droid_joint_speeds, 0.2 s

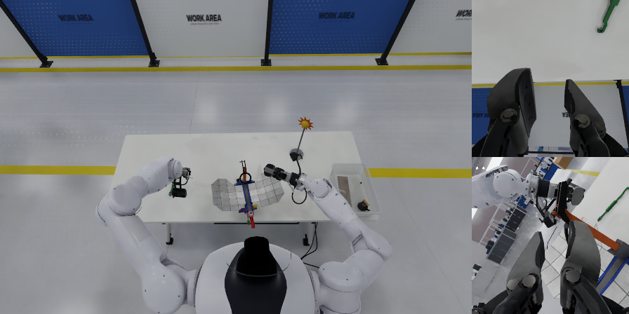R joints -39 -44 35 -83 32 -33 30, 509 -75 318, 34 93 12, 59 -11 -80, 22. L joints -36 -51 62 -81 137 -10 28, 560 332 184, 39 -5 -92, 7 100 -3, 26. Camera -94 26 1335, 55 3 -84, 2 -100 -3

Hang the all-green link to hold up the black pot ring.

[0.00, 0.00, 0.00, 0.00, 0.00, 0.00, 0.00, 0.81, 0.17, 0.05, 0.04, 0.13, 0.10, 0.15, -0.17, 0.77]
